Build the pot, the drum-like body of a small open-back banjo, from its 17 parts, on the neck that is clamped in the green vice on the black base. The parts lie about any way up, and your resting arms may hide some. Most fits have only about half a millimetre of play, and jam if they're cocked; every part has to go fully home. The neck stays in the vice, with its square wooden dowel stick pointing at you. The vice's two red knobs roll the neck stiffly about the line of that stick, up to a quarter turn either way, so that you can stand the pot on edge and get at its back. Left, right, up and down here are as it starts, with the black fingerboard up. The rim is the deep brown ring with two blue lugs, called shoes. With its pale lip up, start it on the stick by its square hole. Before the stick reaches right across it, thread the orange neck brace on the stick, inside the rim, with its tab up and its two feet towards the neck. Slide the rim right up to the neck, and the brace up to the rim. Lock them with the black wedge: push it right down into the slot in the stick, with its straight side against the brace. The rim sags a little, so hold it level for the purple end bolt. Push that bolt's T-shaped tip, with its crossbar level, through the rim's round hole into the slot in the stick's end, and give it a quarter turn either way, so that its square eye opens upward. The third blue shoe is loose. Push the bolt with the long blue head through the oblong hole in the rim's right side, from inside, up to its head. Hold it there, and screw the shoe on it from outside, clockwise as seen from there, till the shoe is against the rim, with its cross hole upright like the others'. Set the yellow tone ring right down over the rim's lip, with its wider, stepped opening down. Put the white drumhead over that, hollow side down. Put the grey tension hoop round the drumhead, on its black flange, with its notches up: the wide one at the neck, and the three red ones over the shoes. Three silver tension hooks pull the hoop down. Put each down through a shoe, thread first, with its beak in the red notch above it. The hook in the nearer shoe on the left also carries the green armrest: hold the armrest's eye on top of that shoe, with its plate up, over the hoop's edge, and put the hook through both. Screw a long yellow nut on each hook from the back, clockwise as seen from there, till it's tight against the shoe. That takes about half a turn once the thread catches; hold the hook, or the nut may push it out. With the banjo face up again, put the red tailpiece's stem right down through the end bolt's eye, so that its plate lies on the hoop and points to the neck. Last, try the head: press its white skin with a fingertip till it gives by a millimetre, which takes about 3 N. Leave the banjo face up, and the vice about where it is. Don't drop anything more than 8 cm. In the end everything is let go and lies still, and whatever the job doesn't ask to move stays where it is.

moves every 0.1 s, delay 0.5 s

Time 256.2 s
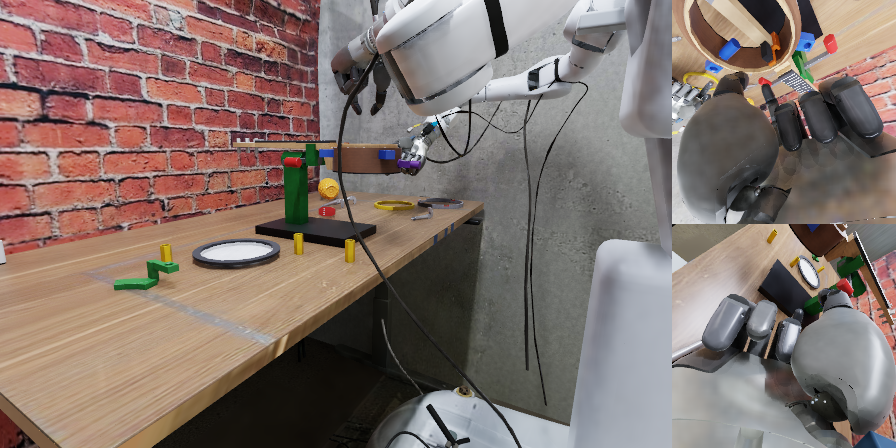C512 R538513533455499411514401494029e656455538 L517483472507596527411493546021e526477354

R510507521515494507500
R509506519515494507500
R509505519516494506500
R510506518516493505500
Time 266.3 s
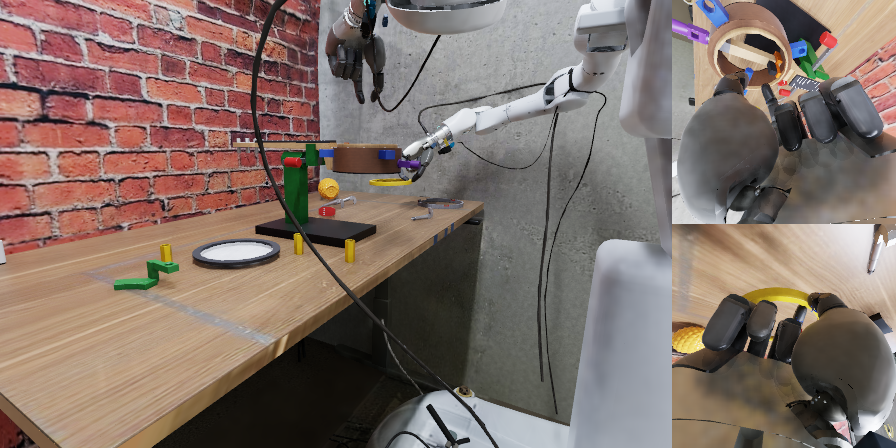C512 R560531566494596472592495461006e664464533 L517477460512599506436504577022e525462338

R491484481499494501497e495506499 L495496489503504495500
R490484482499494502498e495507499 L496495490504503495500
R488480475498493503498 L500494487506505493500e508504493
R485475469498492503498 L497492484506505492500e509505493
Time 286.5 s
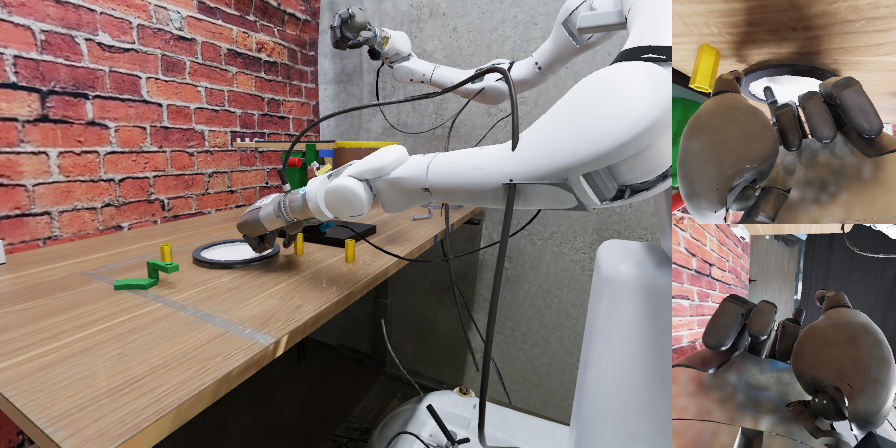C512 R504439502467571438583553517023e613458535 L469552442499586550400499500032e565497338

hold
hold
hold
L501500500500500500467
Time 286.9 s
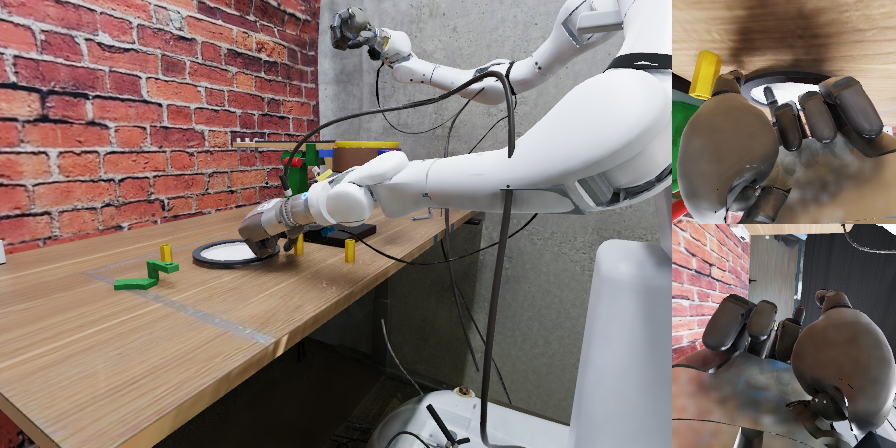C512 R504439502467571438583553517023e613458535 L469555443499586550400500499032e565498340

L500500500500500500467
L500501500500500499489
L501501500500500499489
L501501500500500500489
hold
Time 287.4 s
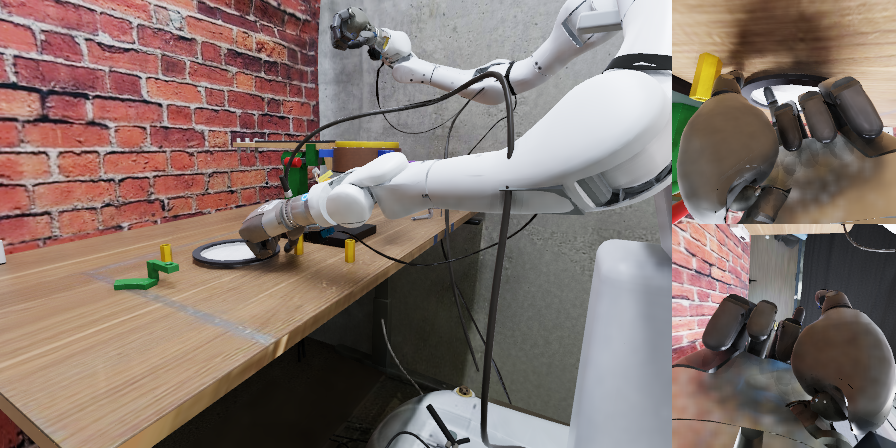C512 R504439502467571438583553517023e613458535 L469555443499586550400499499023e565498340

hold
hold
hold
hold
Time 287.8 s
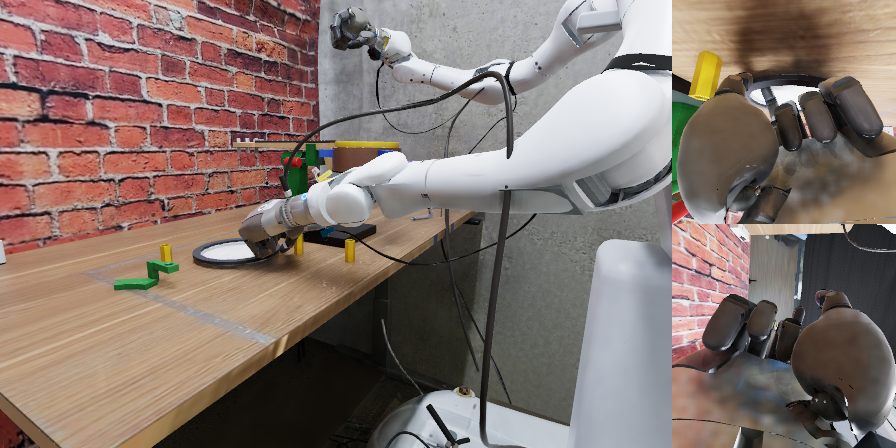C512 R504439502467571438583553517023e613458535 L469555444499586550400499499014e565498339

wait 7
L500485500
L500469500
L497454501502499499490
L494447502504498498490
L493442506508498495490
L492439509512498492490
L490436512514499490490
L490434513514499490490
L493435514513501490490
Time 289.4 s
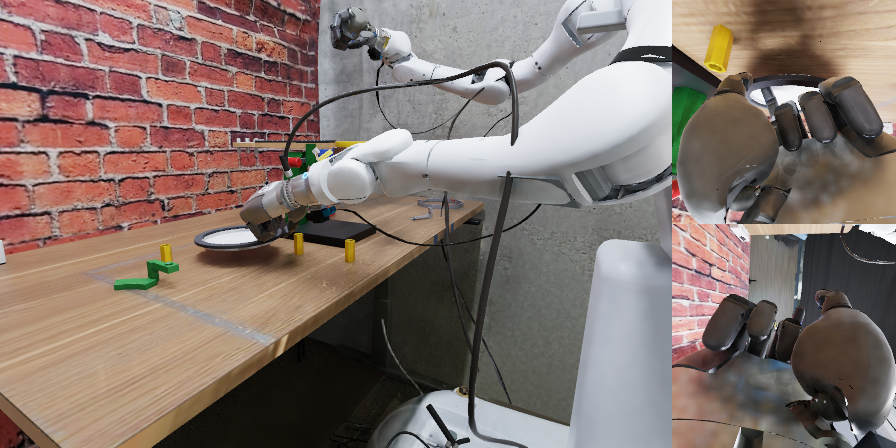C512 R504439502467571438583553517023e613458535 L470542444502585552400503499014e564497338

L497435517513503489490
L503438519511505489490
L507441521510508489490
L513445523509510489490
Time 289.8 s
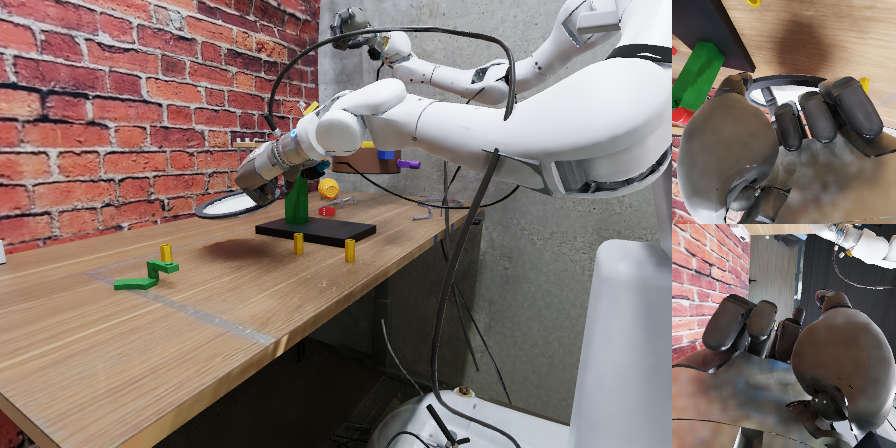C512 R504439502467571438583553517023e613458535 L469521448515574565402520499014e560496340

L515449523508511490490
L518452523507511490490
L520454523506512489490
L523454523506513489490
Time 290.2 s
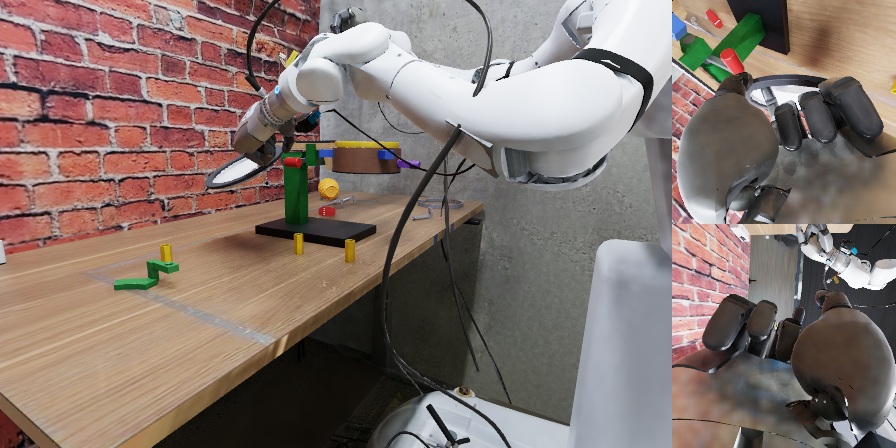C512 R504439502467571438583553517023e613458535 L472502455530561573407535509014e553495345

L523454523506512489490
L525453523506512489490
L527452523506513489490
L528452522506513490490
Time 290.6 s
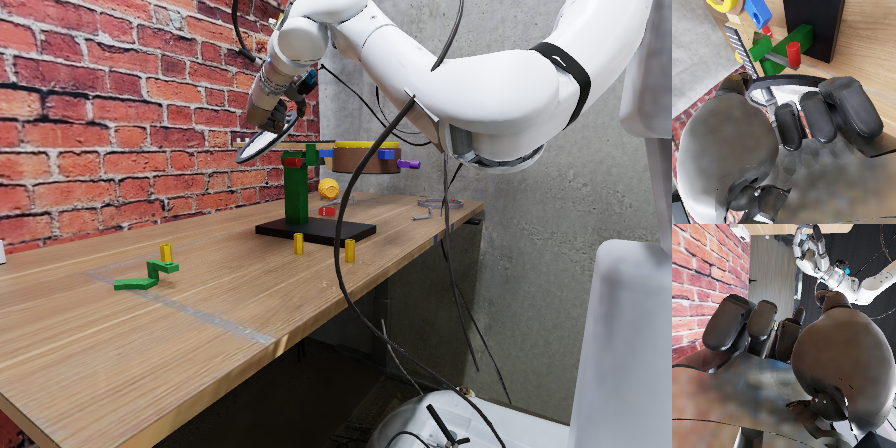C512 R504439502467571438583553517023e613458535 L480484464552547572417549528014e542492351

L528452521506512490490
L517469513503507495490
L504487505
L498497500
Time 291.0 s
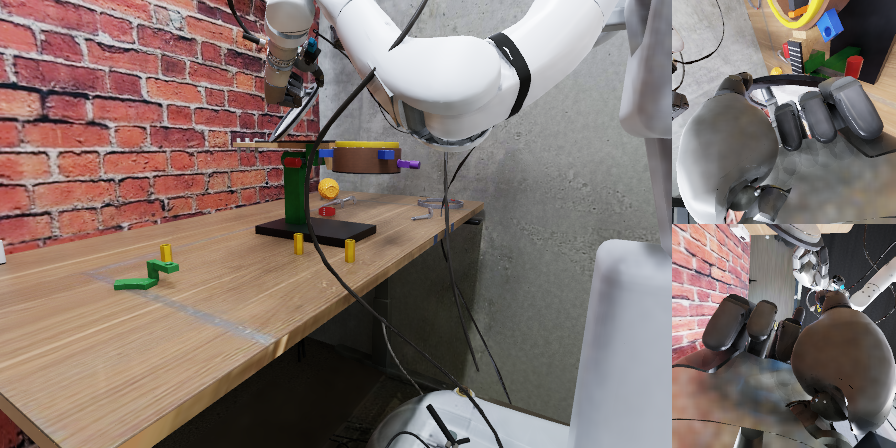C512 R504439502467571438583553517023e613458535 L491468473571530564434559546014e532486360

L498498499
L499498499
L499497500
L499498500
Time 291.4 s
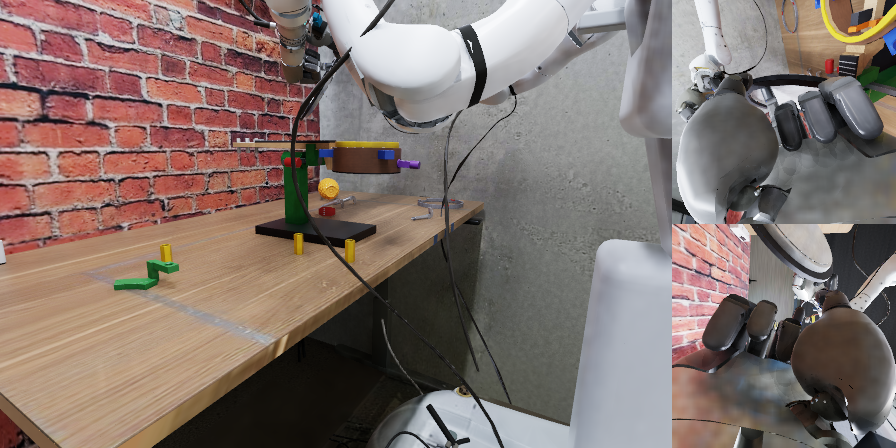C512 R504439502467571438583553517023e613458535 L500454479582518555447563557014e526482368

L499498500
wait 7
R496508493
R493514488
R494514487
R495511489498499499500
R495509491
R495509491
